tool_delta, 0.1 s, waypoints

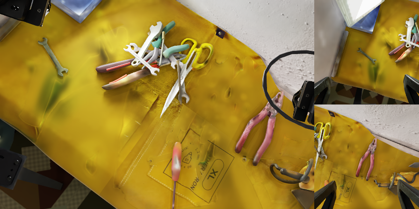R 382 552 171, 12 90 41, 97 -3 -22, 87. L -163 540 337, 13 90 41, 95 0 -30, 98. Camera 845, 14 95 27, 99 -14 0

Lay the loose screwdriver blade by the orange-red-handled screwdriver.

R503451546500493496491
